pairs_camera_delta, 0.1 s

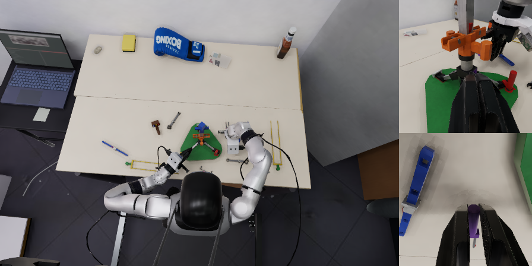R 141 17 1101, -2 17 99, -100 6 -3, 10. L -40 74 987, 69 -64 34, 71 66 -22, 0. Camera 1079, 1 -33 -94

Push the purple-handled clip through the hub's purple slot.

R: position x=-4 y=-3 z=-8 rotation rx=-0.2 ry=-0.8 rz=+0.3 grip=-10 | L: position x=+0 y=+0 z=+0 rotation rx=+0.0 ry=+0.0 rz=+0.1
